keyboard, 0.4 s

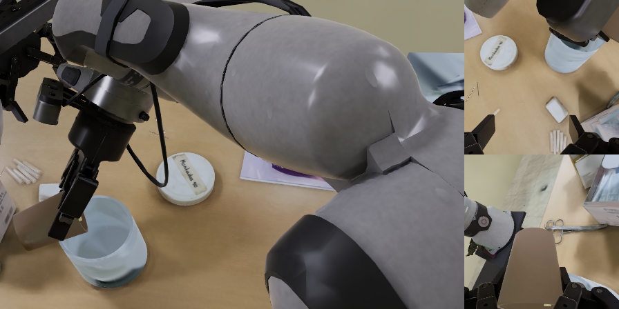R -197 681 375, -43 68 -60, -22 56 80, 63. L -248 666 573, 34 90 -25, -59 0 -81, 88. Camera 857, 5 81 59, 100 -6 0

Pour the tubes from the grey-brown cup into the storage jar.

R> d1 r3 s2 k5 q3 j19 x41
